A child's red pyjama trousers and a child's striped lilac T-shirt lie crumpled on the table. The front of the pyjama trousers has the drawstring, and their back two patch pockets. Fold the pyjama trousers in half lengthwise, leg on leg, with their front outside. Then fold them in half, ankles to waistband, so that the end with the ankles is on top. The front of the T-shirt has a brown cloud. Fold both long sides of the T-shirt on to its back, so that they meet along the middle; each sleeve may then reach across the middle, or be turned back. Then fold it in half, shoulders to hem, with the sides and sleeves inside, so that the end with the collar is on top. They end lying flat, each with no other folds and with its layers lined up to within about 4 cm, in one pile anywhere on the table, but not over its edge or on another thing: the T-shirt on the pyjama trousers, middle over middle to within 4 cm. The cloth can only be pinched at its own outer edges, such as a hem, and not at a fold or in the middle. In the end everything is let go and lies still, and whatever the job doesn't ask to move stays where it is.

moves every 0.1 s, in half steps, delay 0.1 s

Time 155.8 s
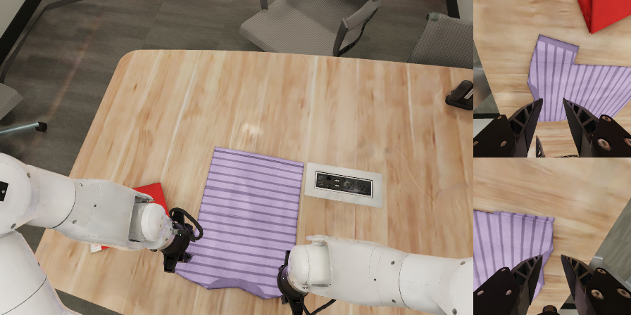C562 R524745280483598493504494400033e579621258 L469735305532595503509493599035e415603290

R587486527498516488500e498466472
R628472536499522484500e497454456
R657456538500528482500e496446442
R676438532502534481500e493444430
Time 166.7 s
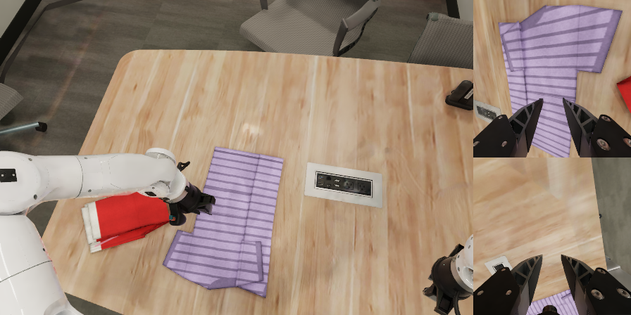C562 R602711279500600500447500415033e575600222 L472748333533594495407533516034e402634304

L484506503502500508500
L482508504502500510500
L482508504502500508500
L487506505501500506500
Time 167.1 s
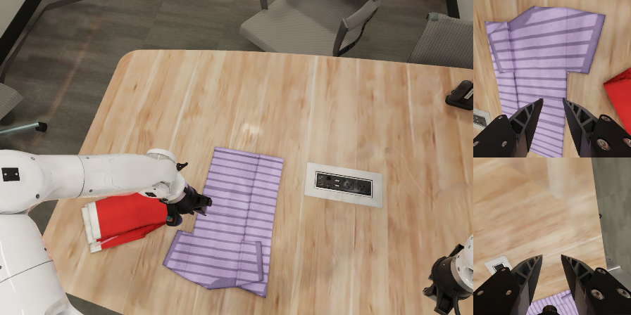C562 R602711279500600500447500415033e575600222 L469749333526596495405527517034e403633304

L487506505501500506500
L491506504501500506500
L491506504501500506500
L490504502
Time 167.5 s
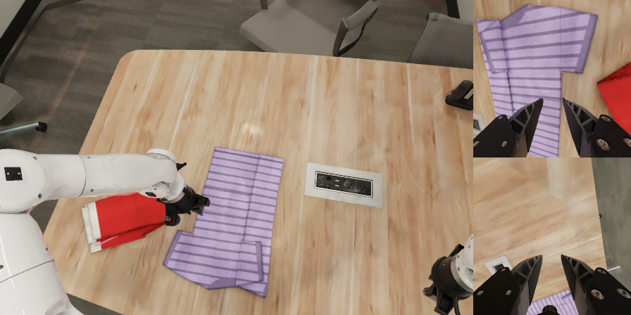C562 R602711279500600500447500415033e575600222 L466751334523597496404523517034e403633304

L490504502501500504500
L494502501
hold
hold
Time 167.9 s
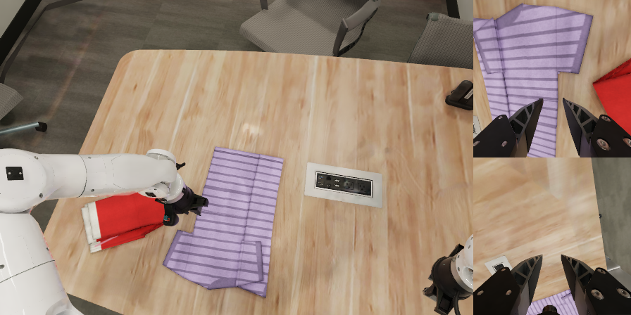C562 R602711279500600500447500415033e575600222 L465751334521598496404521517034e404633304

hold
L502520502
L502536502
L502530498
L502524500
L504524501500498500500
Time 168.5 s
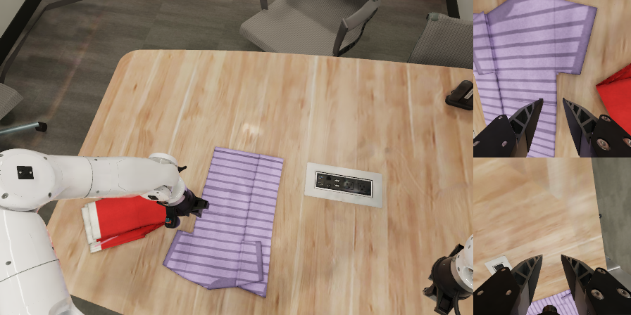C562 R602711279500600500447500415033e576600222 L465757334520598496404521517034e405636306

L504524499
L506518499
L504514499
L504512499
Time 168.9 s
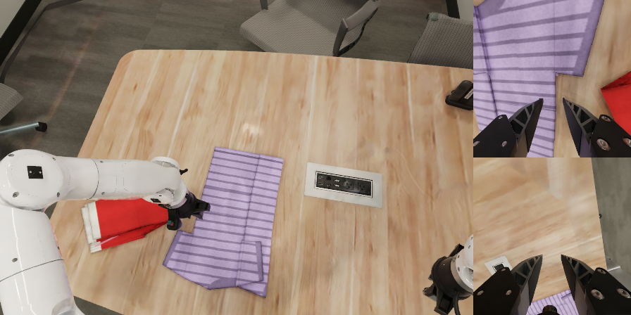C562 R602711279500600500447500415033e576600222 L465761334520598496403520516034e407639307

L504512501
L506512501
L506512501
L504508499
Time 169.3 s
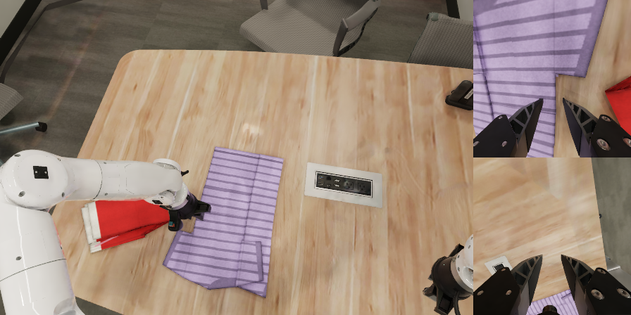C562 R602711279500600500447500415033e576600222 L466763334520598496403520516034e408640308

L502504500500500500466
L502502502502500500466
L502500502502500500480
L502500498500500498489
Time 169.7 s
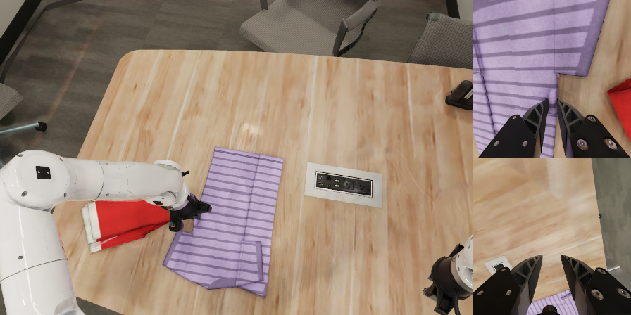C562 R602711279500600500447500415033e576600222 L466764335520598497403520516012e408641308

L502500498498500498489
L500500498500500500489
hold
hold
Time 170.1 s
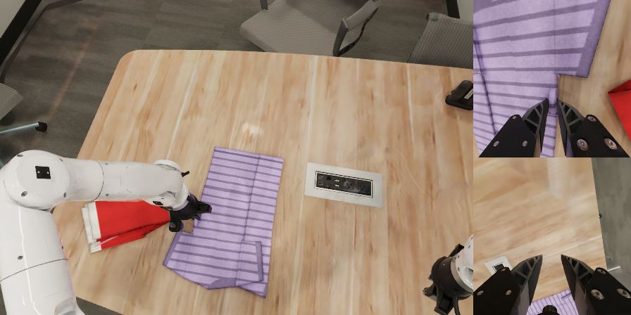C562 R602711279500600500447500415033e576600222 L466764334520598497404521516012e408641308

hold
hold
L510466500503500516490
L520434498504500530490
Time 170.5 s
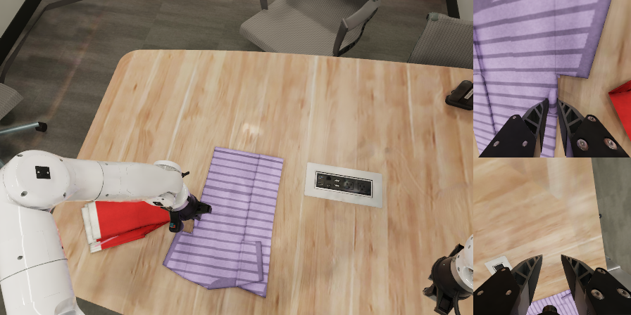C562 R602711279500600500447500415033e576600222 L465763334518598497403518516012e410640308

L548424494507504531490
L553436491507502531490
L561452487506502527490
L563464491505504525490
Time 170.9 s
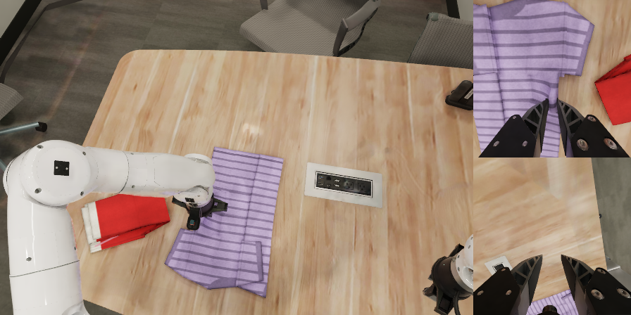C562 R602711279500600500447500415033e576600222 L473750333495600500401495515012e424631309

L565480488505502525490
L569488490505502525490
L569502486505502525490
L569510488505502523490
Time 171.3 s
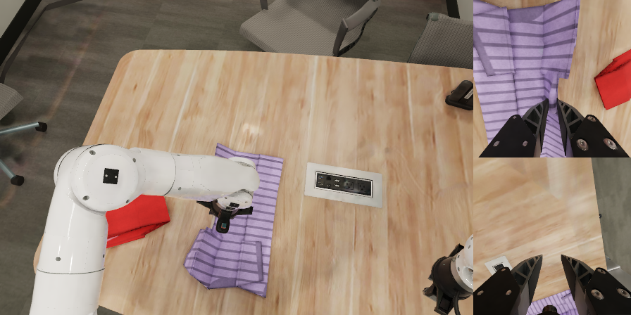C562 R602711279500600500447500415033e576600222 L485746331476597504404476515012e443632308

L567524486502502520490
L563532487503502516490
L554542487502502508490
L549548488
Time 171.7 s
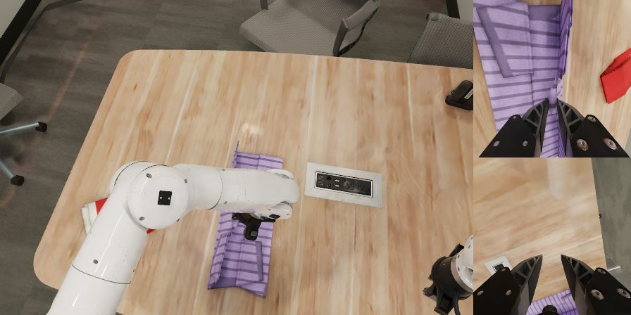C562 R602711279500600500447500415033e576600222 L497750328464593506408463516012e461641305

L535556493
L529560492
L515538495500500500519
L507516492498500500519
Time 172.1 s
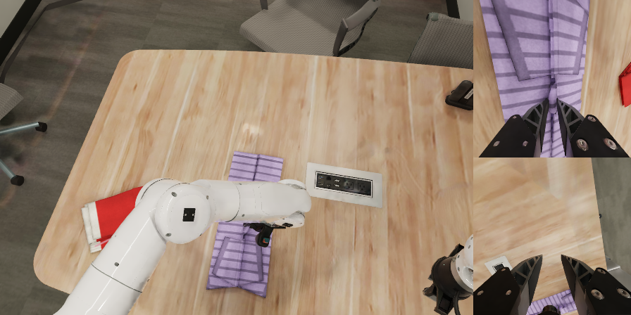C562 R602711279500600500447500415033e576600222 L504760327463593507409462515013e468652302

L501504496500500500514
hold
hold
hold
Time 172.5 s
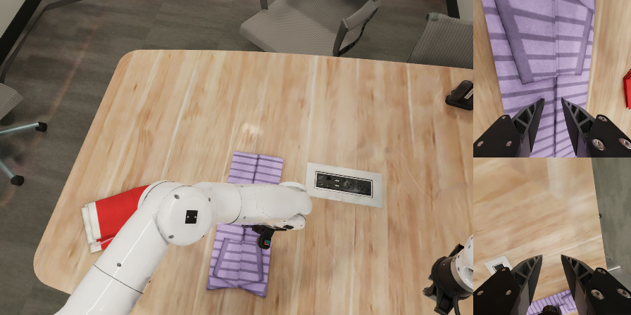C562 R602711279500600500447500415033e576600222 L505762327463593506408463516029e469653302

hold
L511456492
L519410486
L514420481501486496500e479450508
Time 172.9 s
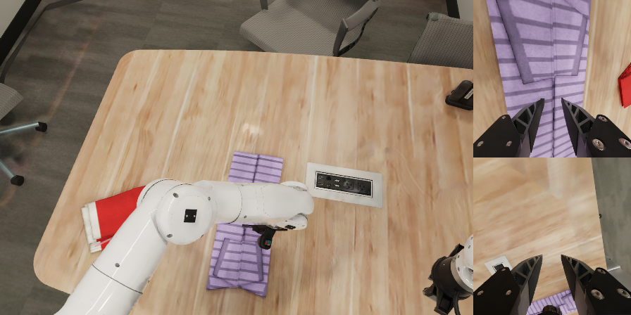C562 R602711279500600500447500415033e576600222 L506756326463593506409462516029e468650302

L499456478503472495500e472468512
L488478472503464493500
L489480476507464492500
L484484473507464492500
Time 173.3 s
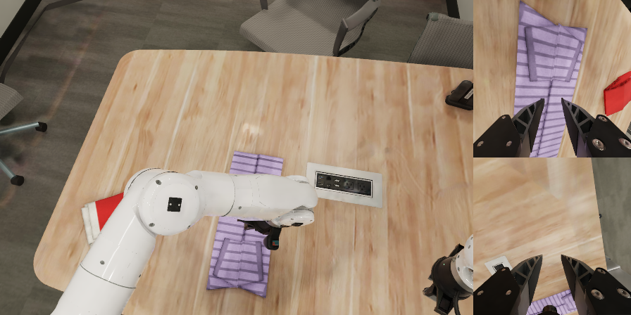C562 R602711279500600500447500415033e576600222 L506747321466594502406466495029e464642303

L483488469505464493500
L479490468505464493500
L479490468505464493500
L478494466505462493500
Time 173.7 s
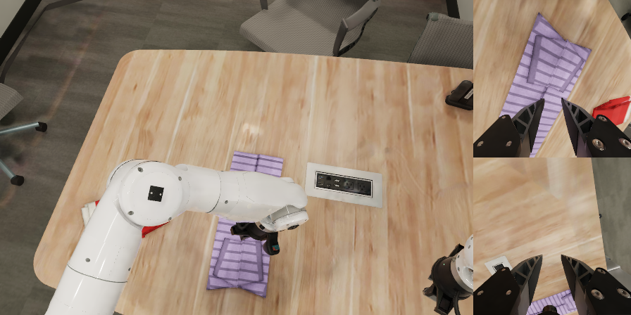C562 R602711279500600500447500415033e576600222 L502745315470595498410471468029e457637305

L478496464505462493500
L475498460505464493500
L475500458505464493500
L475502460505464493500
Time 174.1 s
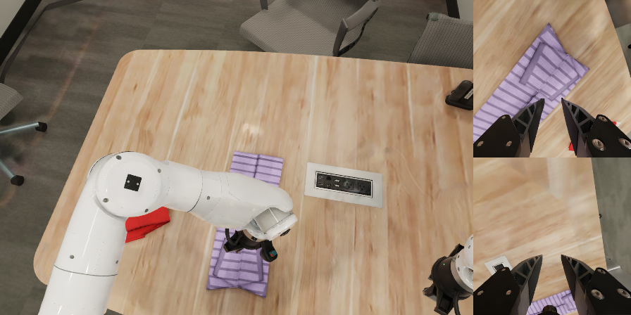C562 R602711279500600500447500415033e576600222 L498744308476597495421478443029e449635308

L478504462505464493500
L480506463505464493500
L483506467502464491500e459512509
L483506469502462491500e458514507
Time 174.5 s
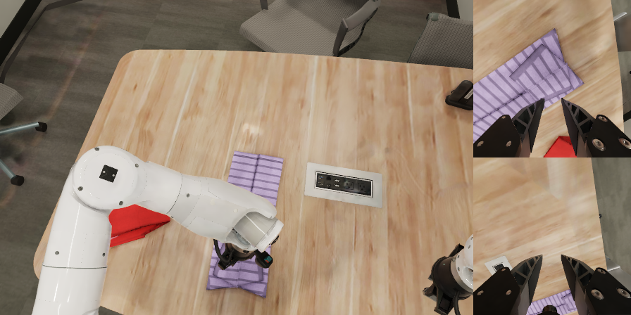C562 R602711279500600500447500415033e576600222 L494745302483598494438485423029e440638310

L481506475507462494500
L481508469505464493500
L479510470505466493500
L478510472505464495500e481492498
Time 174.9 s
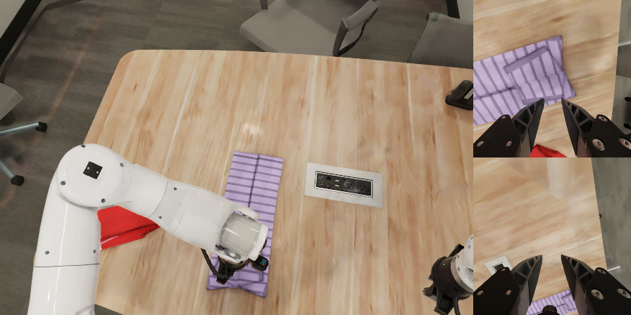C562 R602711279500600500447500415033e576600222 L491747296491599495461491408029e433638311

L477510470505464495500e482496500
L480510474505466495500
L481510475503472495500
L485508479503478495500e514468491
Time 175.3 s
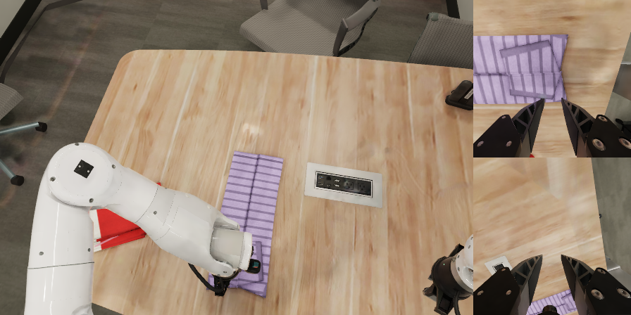C562 R602711279500600500447500415033e576600222 L487749291496600497486497401029e430637311

L491504486502488498500e528458488
L491504494504492501500
L492506489502488500500
L493504487502490498500
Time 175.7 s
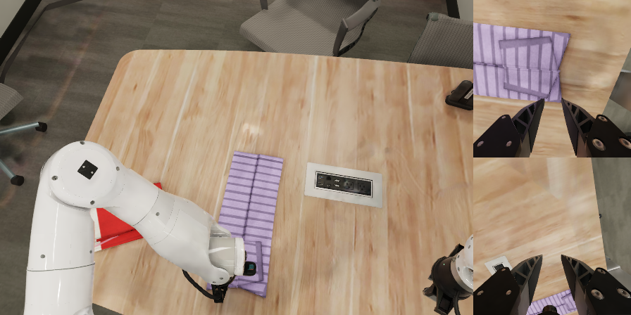C562 R602711279500600500447500415033e576600222 L485750288498600499497499400029e433632310

L494504489502490498500e511484494
L492504489502488498500e511484494
L492504491502490500500
L494504491500492500500
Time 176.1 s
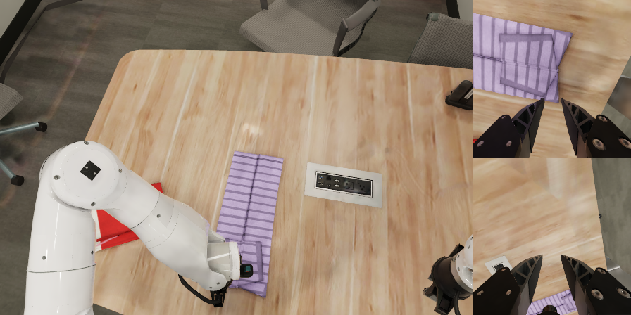C562 R602711279500600500447500415033e576600222 L484751287500600500505500400029e434631309

L499502494
L499500496
hold
hold
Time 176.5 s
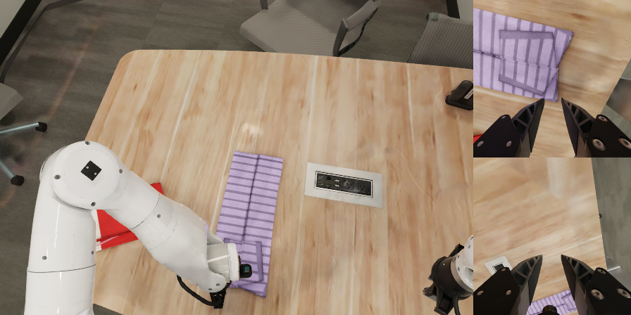C562 R602711279500600500447500415033e576600222 L483751286500600500507500400029e434631309

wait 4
L497520496500502500500
L494538493500504500500
L491530496
L494524499500502500500
L498526500
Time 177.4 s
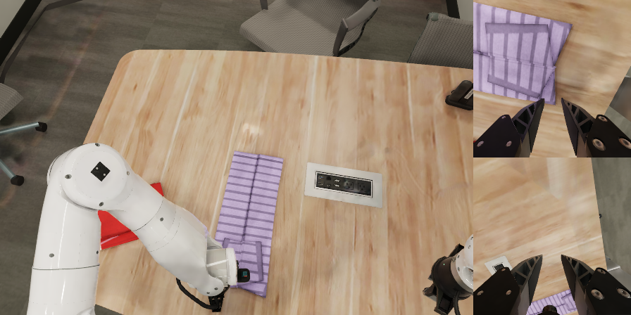C562 R602711279500600500447500415033e576600222 L483756285500600500506500400029e436635310

L495526497500502500500
L496520501
L498516502
L500514502
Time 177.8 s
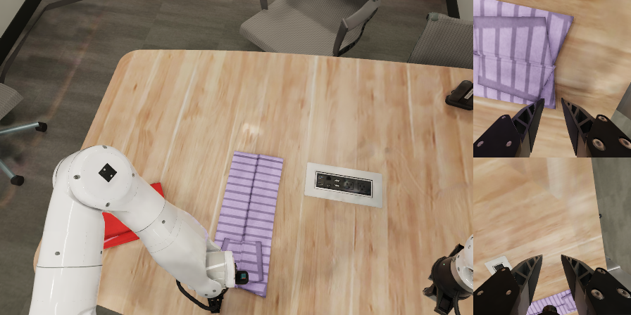C562 R602711279500600500447500415033e576600222 L482760284500600500505500400029e436638311

L500514500
L498514502
L498512502
L500510502
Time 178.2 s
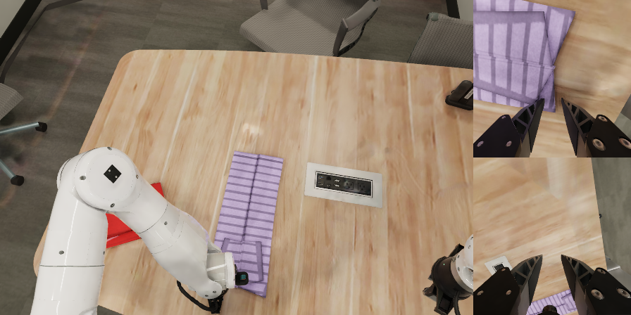C562 R602711279500600500447500415033e576600222 L482763284500600500505500400029e437640311

L500506502500502500471
L501502504500502500471
L498502502500500502485
L498502502500500502488
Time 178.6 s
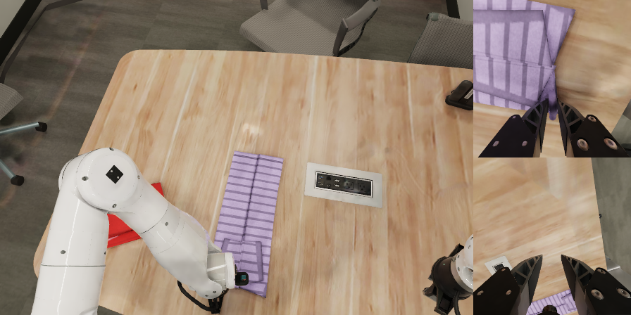C562 R602711279500600500447500415033e576600222 L482764284500600500504500400012e438641311

L498500502500500500488
L498500500500500500488
hold
hold
